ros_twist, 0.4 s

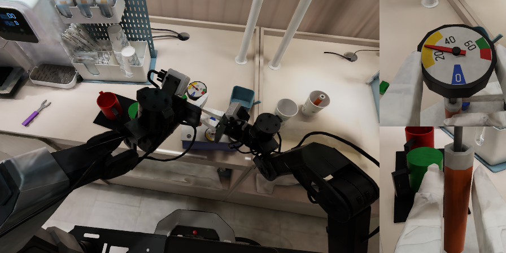R 402 36 206, 42 91 -2, 91 -42 2, 18. L 395 48 308, 84 -45 -31, -45 -89 6, 50. Camera 69 30 762, 45 4 -89, 10 -100 0

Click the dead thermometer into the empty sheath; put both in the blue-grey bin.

right_twist: {linear: {x: 0.000, y: 0.000, z: 0.000}, angular: {x: 0.00, y: 0.00, z: 0.00}}
right_gripper: {position: 0.000}
left_twist: {linear: {x: -0.001, y: 0.001, z: -0.005}, angular: {x: 0.00, y: 0.00, z: 0.00}}
left_gripper: {position: 0.008}
